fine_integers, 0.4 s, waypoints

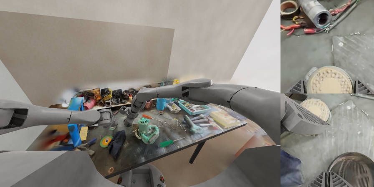R 296 139 47, 26 34 -90, 93 -35 14, 4. L 318 272 21, 55 15 -82, 25 -97 0, 73. Base. Camera -228 27 631, 89 -2 -45, -2 -100 1
29639,13886,4708,-23972,-17143,-6370,362,31795,27225,2105,-29011,-3715,-9146,7308,0,0,0

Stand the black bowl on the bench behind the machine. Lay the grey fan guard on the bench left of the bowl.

29532,13987,4152,-23972,-17143,-6370,0,32302,27255,1789,-28988,-3733,-9286,6901,-6,-2,0
